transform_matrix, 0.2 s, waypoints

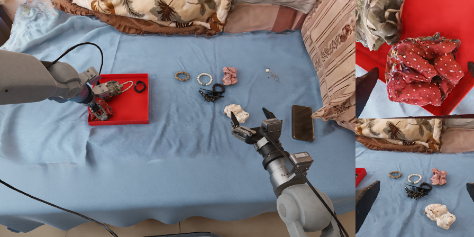R 417 -222 254, 95 12 -29, 12 -99 0, 100. L 562 286 31, 23 -5 -97, -79 -59 -15, 100. Camera 104 29 820, 46 -6 -89, -5 -100 4
right matrix: 0.287 0.123 0.950 0.417 0.033 -0.992 0.118 -0.222 0.957 -0.003 -0.289 0.254; gripper: 0.100
left matrix: 0.564 -0.795 0.225 0.562 -0.808 -0.587 -0.051 0.286 0.173 -0.153 -0.973 0.031; gripper: 0.100

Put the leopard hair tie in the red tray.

left matrix: 0.564 -0.794 0.225 0.562 -0.807 -0.588 -0.052 0.285 0.173 -0.153 -0.973 0.030
